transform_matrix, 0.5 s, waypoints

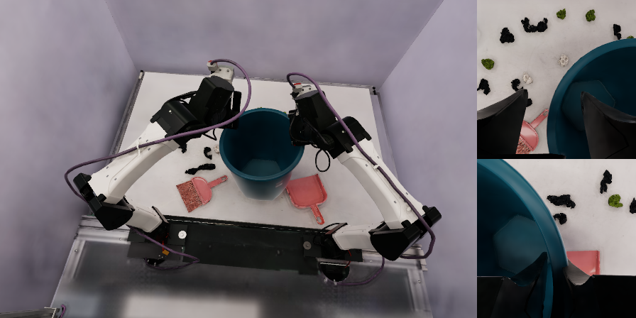R 286 -127 273, 65 19 -73, 28 -96 0, 10. L 303 86 331, 79 -22 -57, -18 -98 12, 60. Camera -161 19 947, 46 3 -89, 8 -100 1
right matrix: 0.703 0.279 0.655 0.286 0.203 -0.960 0.191 -0.127 0.682 -0.001 -0.732 0.273; gripper: 0.010
left matrix: 0.585 -0.178 0.791 0.303 -0.005 -0.976 -0.216 0.086 0.811 0.122 -0.572 0.331; gripper: 0.060

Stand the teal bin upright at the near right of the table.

right matrix: 0.677 0.190 0.711 0.299 0.077 -0.979 0.188 -0.124 0.732 -0.072 -0.678 0.291; gripper: 0.000
left matrix: 0.623 -0.135 0.770 0.296 -0.022 -0.987 -0.156 0.092 0.782 0.081 -0.618 0.332
